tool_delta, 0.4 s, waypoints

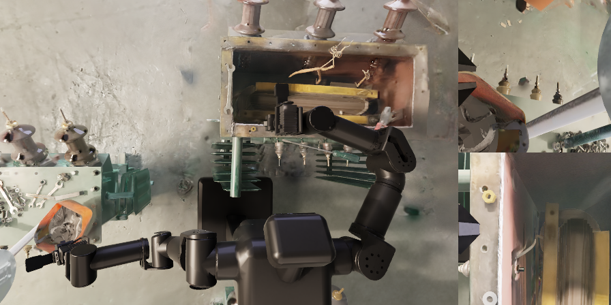R 247 934 118, -1 100 0, 100 1 0, 0. L -617 1063 -407, -64 71 -30, -25 17 95, 12. Camera 1209, 9 100 1, 100 -9 0

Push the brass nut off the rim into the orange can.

R501501500500501499500 L506500498500501499488
